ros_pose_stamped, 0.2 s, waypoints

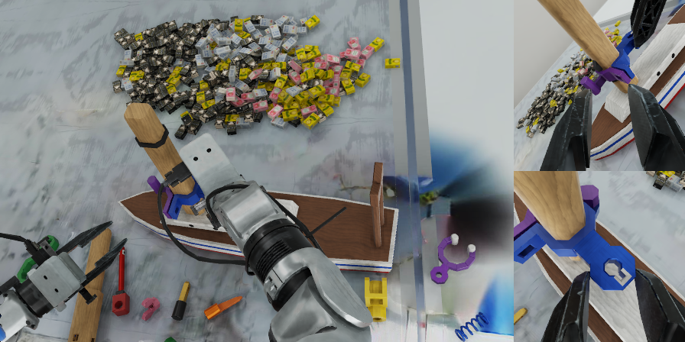R 366 42 103, 54 46 -70, 65 -76 0, 30. L 276 164 146, 81 -58 -14, -53 -59 -61, 23. Camera 0 -198 717, 53 25 -81, 14 -97 -21
right_pose: {position: {x: 0.3662, y: 0.0423, z: 0.1027}, orientation: {x: -0.867, y: -0.317, z: -0.360, w: 0.134}}
right_gripper: {position: 0.0300}
left_pose: {position: {x: 0.2757, y: 0.1643, z: 0.1456}, orientation: {x: -0.605, y: 0.451, z: -0.657, w: 0.012}}
left_gripper: {position: 0.0233}

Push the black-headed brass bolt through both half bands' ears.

right_pose: {position: {x: 0.3661, y: 0.0422, z: 0.1027}, orientation: {x: -0.867, y: -0.317, z: -0.360, w: 0.135}}
right_gripper: {position: 0.0000}
left_pose: {position: {x: 0.2614, y: 0.1729, z: 0.1369}, orientation: {x: -0.557, y: 0.531, z: -0.638, w: 0.018}}
left_gripper: {position: 0.0234}
